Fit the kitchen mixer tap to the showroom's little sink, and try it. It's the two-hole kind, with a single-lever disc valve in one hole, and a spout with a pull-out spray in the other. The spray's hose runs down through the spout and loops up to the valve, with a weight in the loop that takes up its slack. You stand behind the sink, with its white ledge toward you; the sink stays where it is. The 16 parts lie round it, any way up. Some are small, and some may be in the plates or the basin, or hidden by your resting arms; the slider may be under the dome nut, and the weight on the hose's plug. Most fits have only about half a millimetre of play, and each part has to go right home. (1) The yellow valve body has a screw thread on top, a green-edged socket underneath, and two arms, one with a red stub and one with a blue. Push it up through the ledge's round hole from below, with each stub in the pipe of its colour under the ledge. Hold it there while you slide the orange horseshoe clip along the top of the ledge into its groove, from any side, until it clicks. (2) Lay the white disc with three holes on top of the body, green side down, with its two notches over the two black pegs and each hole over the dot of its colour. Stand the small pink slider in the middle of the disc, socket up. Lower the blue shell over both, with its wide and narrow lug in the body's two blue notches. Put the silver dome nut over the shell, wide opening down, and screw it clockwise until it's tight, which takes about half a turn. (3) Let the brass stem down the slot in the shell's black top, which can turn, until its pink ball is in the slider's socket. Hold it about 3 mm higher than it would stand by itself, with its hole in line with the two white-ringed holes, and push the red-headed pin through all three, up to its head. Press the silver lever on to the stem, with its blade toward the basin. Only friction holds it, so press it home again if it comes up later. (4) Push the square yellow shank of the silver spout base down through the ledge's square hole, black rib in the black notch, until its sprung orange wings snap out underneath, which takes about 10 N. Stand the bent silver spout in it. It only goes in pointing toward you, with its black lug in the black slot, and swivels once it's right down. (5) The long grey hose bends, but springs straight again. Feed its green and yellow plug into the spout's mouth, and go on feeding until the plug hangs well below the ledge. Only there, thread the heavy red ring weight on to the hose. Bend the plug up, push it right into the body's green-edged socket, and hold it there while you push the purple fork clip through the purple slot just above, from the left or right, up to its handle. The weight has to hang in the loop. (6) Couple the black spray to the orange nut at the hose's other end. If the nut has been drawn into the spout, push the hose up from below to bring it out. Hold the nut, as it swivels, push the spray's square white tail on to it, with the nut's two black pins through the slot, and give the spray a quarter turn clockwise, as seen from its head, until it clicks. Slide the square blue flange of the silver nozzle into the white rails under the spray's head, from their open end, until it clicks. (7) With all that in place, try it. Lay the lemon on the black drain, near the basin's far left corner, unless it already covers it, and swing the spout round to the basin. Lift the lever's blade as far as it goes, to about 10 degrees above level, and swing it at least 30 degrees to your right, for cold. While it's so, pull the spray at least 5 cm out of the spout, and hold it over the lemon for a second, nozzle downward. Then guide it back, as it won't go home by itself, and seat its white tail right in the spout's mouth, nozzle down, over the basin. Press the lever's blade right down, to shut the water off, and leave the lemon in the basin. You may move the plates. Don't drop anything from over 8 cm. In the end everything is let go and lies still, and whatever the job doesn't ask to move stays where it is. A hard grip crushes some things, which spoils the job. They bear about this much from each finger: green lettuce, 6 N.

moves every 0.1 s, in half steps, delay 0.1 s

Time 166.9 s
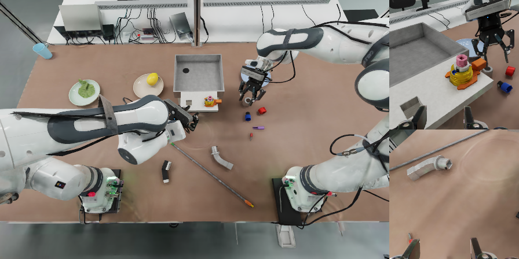C570 R568701361470572437431529567057e625582314 L498663332551552568579503438042e382565252

R529550513496446530500 L518502501495502497500
R528552512495446532500 L512502500
R523550512495448532500 L510500499
R520544510496454530500 L508498498
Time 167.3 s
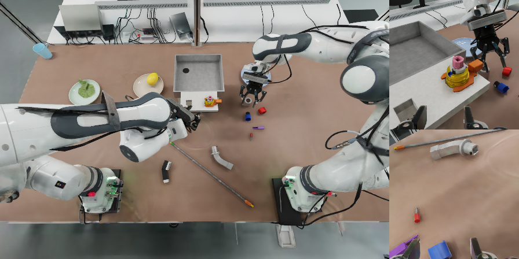C570 R574710362479569431414521546057e625590322 L500664333552553567578502438042e383565254

R511530509496464523500 L507496500
R508522507497470521500 L507498500
R504514505496474519500 L507498500
R504510505497478517500 L507498500
